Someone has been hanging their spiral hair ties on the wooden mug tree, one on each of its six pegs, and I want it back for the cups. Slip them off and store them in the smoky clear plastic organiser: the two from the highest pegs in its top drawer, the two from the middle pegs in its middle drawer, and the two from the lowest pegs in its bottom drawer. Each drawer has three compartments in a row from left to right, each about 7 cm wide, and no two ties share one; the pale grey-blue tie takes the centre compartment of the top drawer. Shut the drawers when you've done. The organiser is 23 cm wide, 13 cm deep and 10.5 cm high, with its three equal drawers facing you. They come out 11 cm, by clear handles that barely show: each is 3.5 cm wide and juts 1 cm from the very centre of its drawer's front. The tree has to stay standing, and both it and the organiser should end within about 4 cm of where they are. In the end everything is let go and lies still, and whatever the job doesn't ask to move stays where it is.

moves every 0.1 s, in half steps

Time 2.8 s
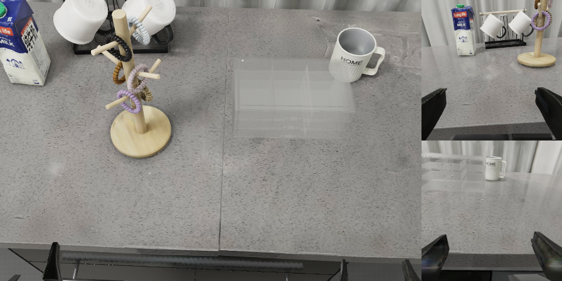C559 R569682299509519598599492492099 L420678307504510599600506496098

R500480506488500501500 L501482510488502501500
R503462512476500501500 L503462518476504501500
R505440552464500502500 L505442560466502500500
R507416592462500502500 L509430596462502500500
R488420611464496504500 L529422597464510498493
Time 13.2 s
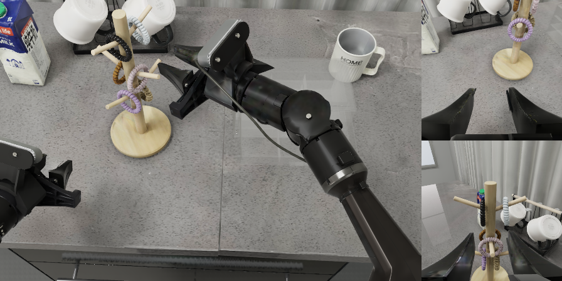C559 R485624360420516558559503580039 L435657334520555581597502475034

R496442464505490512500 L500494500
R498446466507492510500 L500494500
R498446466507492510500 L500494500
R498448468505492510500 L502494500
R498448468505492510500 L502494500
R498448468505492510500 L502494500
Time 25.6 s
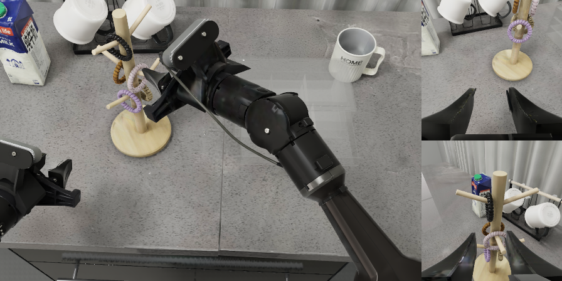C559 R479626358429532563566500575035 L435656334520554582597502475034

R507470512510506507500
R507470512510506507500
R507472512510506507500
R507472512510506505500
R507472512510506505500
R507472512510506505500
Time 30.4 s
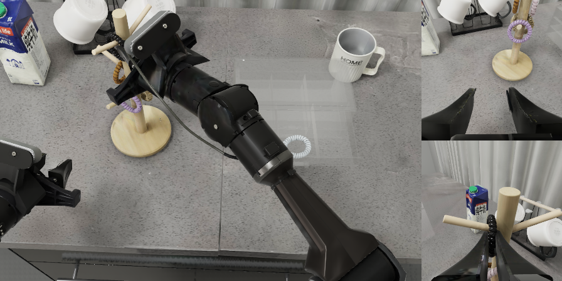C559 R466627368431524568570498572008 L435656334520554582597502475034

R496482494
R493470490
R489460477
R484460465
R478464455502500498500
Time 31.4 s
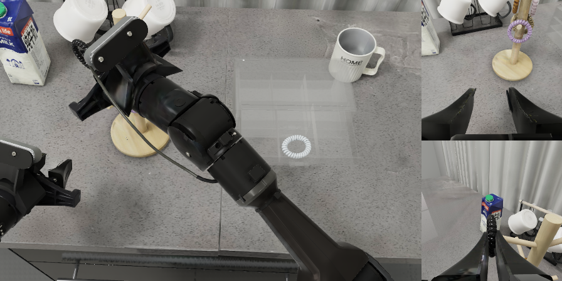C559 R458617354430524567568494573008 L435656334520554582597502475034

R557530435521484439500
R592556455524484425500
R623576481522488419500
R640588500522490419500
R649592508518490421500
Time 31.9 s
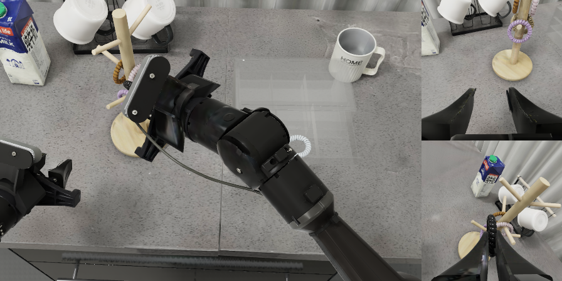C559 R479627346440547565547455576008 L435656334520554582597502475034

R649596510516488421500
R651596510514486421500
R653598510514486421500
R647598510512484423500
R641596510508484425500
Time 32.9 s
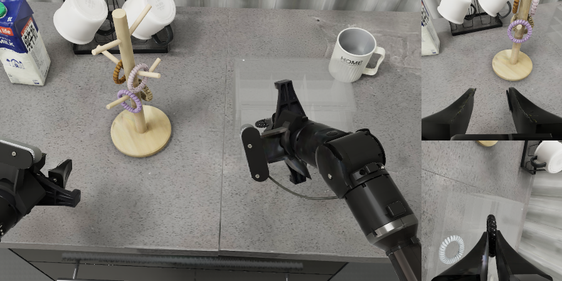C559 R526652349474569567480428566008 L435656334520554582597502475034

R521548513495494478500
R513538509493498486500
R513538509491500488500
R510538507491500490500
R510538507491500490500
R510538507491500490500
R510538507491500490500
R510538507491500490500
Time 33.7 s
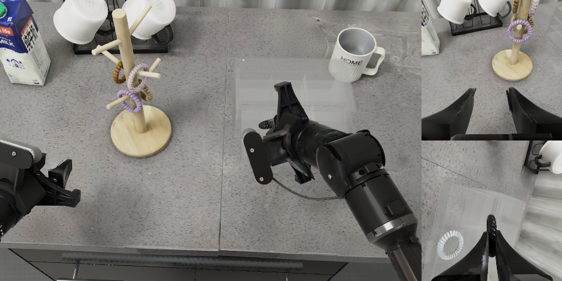C559 R527654349475570567475429565008 L435656334520554582597502475034

R508532508493500490500
R508528508494502492500
R508528506494502492500
R506526506494500494500
R504526506494500494500
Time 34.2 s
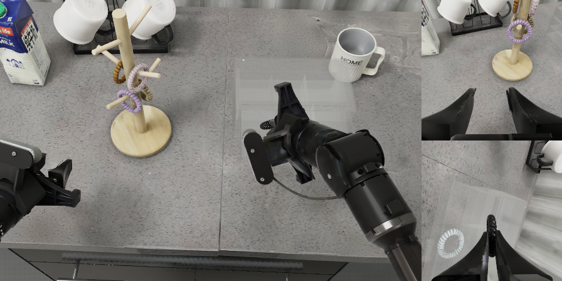C559 R528654349476570567474429565008 L435656334520554582597502475034

R504526506494500494500
R504526506494502494500
R504526506494502494500
R504526506494500494500
R504526504494500494500
R504526504494500494500
R502526504492500494500
R491544513492500496500
R479562519494500498500
R469576526
R464582530494498500500
R473582523
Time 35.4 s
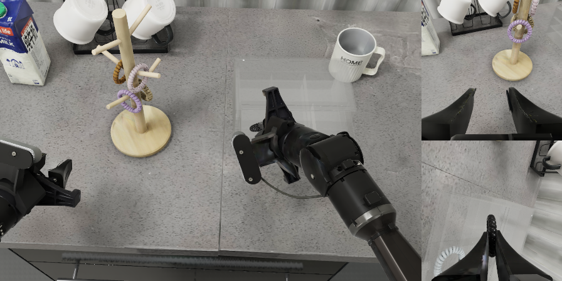C559 R524663353475570567474429566008 L435656334520554582597502475034

R483582517
R490570507
R492556502496498496500
R494538498
R496526498
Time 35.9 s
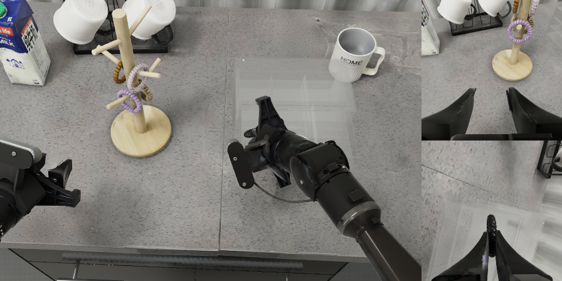C559 R522670355475570567475428565008 L435656334520554582597502475034

R498526496494498496512
R500526496494498496512
R503516490494498494508
R505506484494500494500
R512488471494500496500
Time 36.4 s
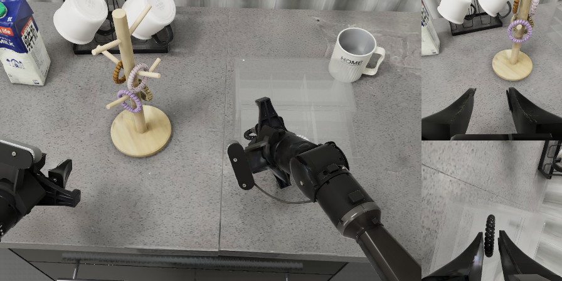C559 R522670354475570567474429565019 L435656334520554582597502475034

R518474461494500496500
R518482463488516509500
R516498471481534521500
R517512477474552533500
R519518479472560540500
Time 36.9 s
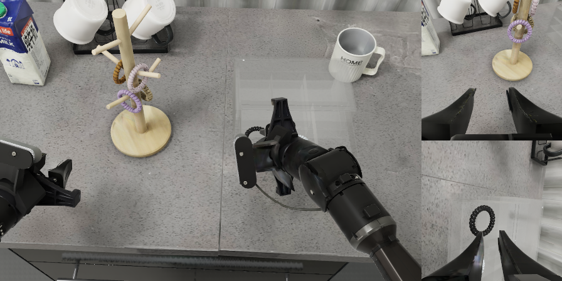C559 R525665349477571567498431572019 L435656334520554582597502475034

R521518479472566542509
R523518479474568543509
R525516481476570541512
R527516481478570541508
R529514482480570539511
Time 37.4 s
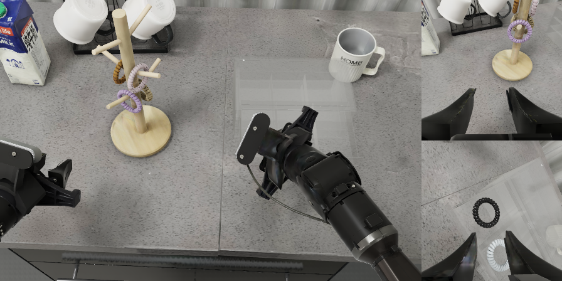C559 R527664346485573567553449567035 L435656334520554582597502475034

R531514482482572539507
R535514484486572537510
R537512486488574537507
R537510488490570533511
R537510488492566530508
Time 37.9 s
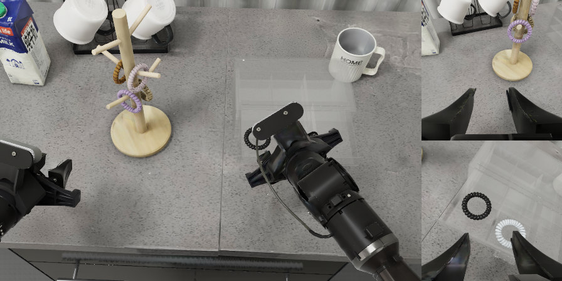C559 R531663344495574567591476533051 L435656334520554582597502475034

R536508490495558524506
R536506492497552518500
R534508492497542512500
R532510494496538508500
R528510496496524498500
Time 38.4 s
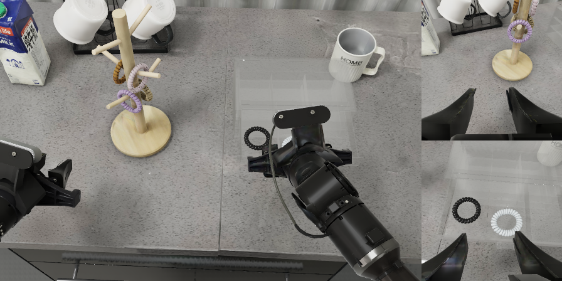C559 R534662342501574567600496503055 L435656334520554582597502475034

R524512499496514492500
R522512499497506486500
R520510499497504486500
R520510499497504484500
R518512501497504484500
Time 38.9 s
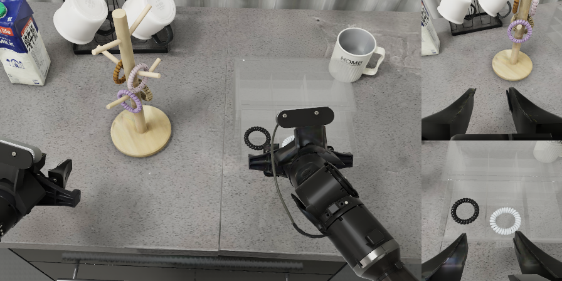C559 R534662342501574567600498500055 L435656334520554582597502475034

R518514501497504484500
R520514501495504484500
R520514501495504484500
R520514499495502484500
R520514501495504486500
R520514501495504484500
R520514501495502484500
R531538478491504486500 L521484515506502500500
R544564458487506487500 L540466530510504499500
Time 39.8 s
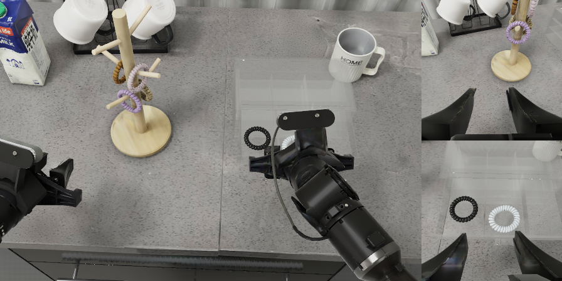C559 R535663340502575566600497500055 L437655335521554582597502474034

R555586445483508489500 L563450547516504497500
R557596447483510491500 L575442556518504495500
R545578482487506491500 L581440556520504495505
R529562512489504489500 L581440554520502497505
R518544535493502488500 L573448548520502497506
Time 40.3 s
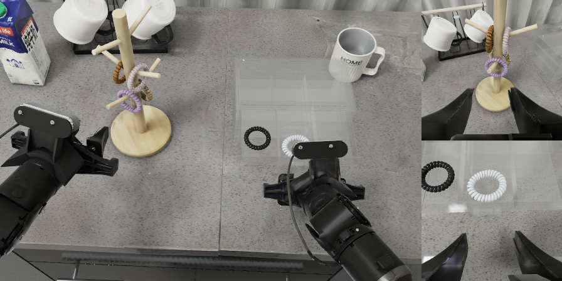C559 R541675334504578562600499496055 L452645345524545586596502472039

R514544541493500488500 L563454545520500499500
R515536547493500488500 L548466539518498499500
R515526551495498488500 L536472538516496501500
R513518563495498490500 L517480525512496503500
R514516575495498490500 L505484512508498504500
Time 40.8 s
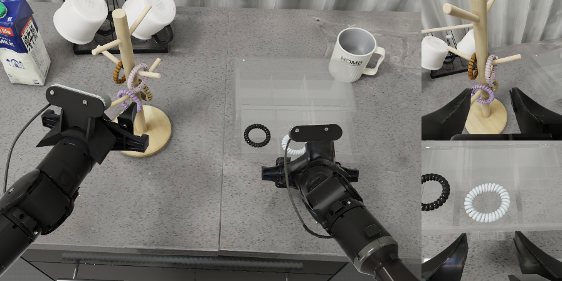C559 R541678344503578562600499496055 L462641353524537590596501474041

R513514585495500490500 L496486502506498506500
R513512591495500490500 L494488500506498506500
R513510585496498492500 L492490500506498506500
R514510575496498492500 L490490501504498506500
R515510555496498492500 L490492501504498506500
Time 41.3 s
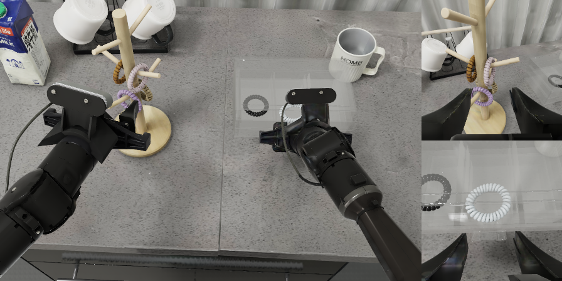C559 R541678362502578562600500496055 L462640353524536590596501474041

R514510539495500490500 L490492499504498506500
R513512523495500490500 L490492499504498506500
R515512513493500490500 L490492501504498506500
R516512505493500490500 L490492501504498506500
R516512501493500490500 L490492499504498506500
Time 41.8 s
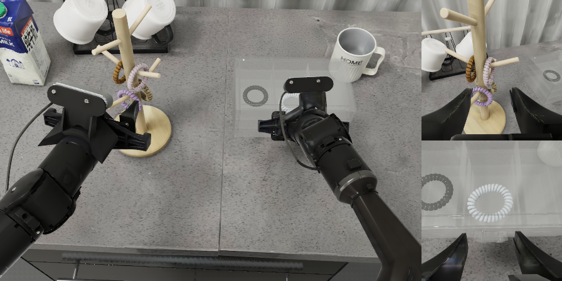C559 R541678366502578562600500497055 L463640353524536590596501473041

R515510485496502492500 L490492499504498508500
R514510471495502490500 L490492501504498508500
R514526461496500492500 L488492501504498506500
R510536457497498490500 L488492499504498506500
R506530472500498492500 L490492499504498508500
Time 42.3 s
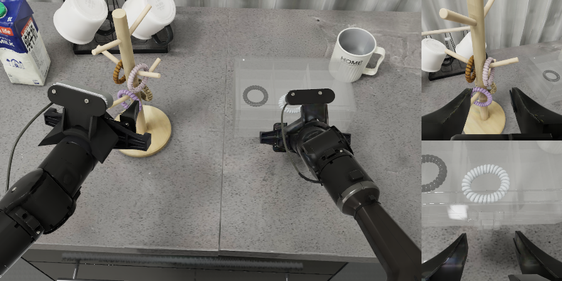C559 R542681361503579561600499497055 L463640353525536590596501473041

R507518484500498492500 L490492499504498508500
R508506494500498492500 L488492499504498508500
R508502496499498490500 L488492501504498508500
R508504496497498490500 L488492501504498508500
R508504494497498490500 L488492499504498506500
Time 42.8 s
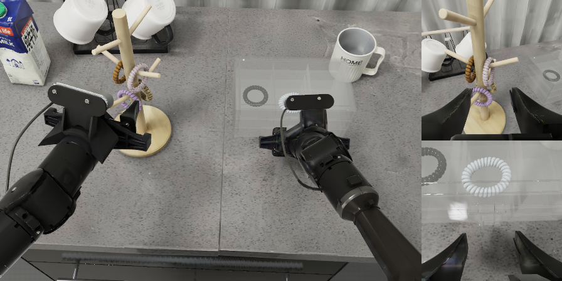C559 R542682360502579562600500497055 L463640353525536590596501473041

R510504493497498490500 L490492499504498506500
R508504494497500490500 L490492499504498506500
R510504493497500490500 L490492499504498506500
R510506493497500490500 L488494499502498506500
R510506495497500490500 L488494499502498506500
R510506493497498490500 L490494499504498506500
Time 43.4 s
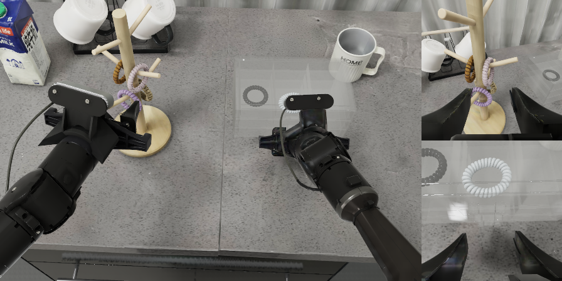C559 R541682360503578562600500496055 L463640353525536590596502473041

R510506493497498490500 L490494499504498506500
R510506493497498490500 L490492499
R510506493498498492500 L490494499
R510506493498498492500 L490494499
R510516507497498490500 L489502519502496504500
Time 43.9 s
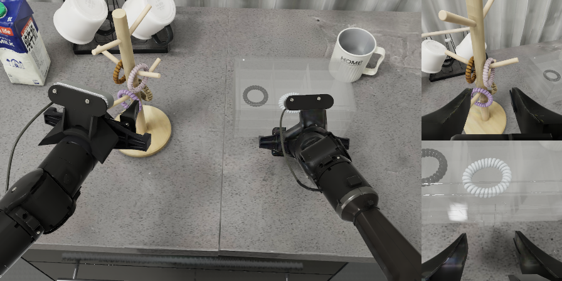C559 R541682361502578562600500496055 L463640353525536590596502473041

R509526520497498490500 L488508539502494502500
R511530525497498490500 L493516558502494502500
R514532529497500490500 L498518568502494502500
R515522527497500490500 L499512560502494502500
R515514523497500490500 L499506552502494502500
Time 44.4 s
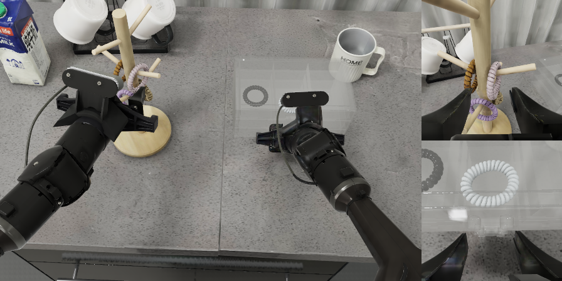C559 R541686365502578562600500497055 L464646365522537590597501475041

R515508515497500490495 L496498534504494502500
R514508507497498490495 L493492524504496502500
R514508503495498490475 L489486511504496502494
R516508501495500490477 L486482505504496502494
R514508501496500492488 L486482499504496502467
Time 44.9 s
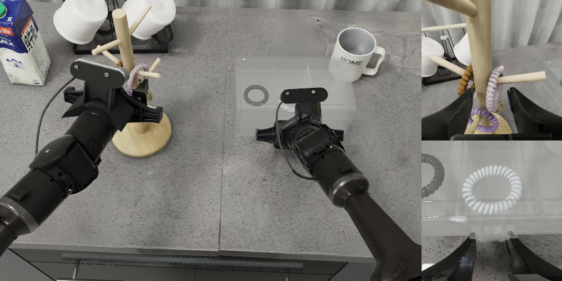C559 R541686367502578562600499497035 L465647369522537590597501476029

R516508499496500492493 L486484497504496502470
R515508485498500492493 L486484497504496502483
R514506469497500490493 L486484497
R513510443495500490490 L494472492
R512514423495500490490 L501458488504498504500
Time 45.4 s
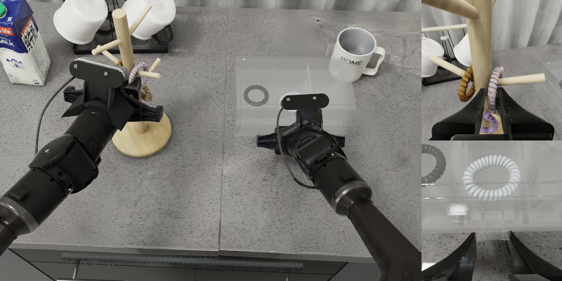C559 R541686362502578563600499498035 L465646369522536590597500476009

R513516409495500488490 L511452479504498504500
R515518403493500488490 L519456473502496506500
R517518407493502486504 L526458469502496504500
R519520413491502484500 L528456466504494506500
R520520433491502484490 L532454464504494504500
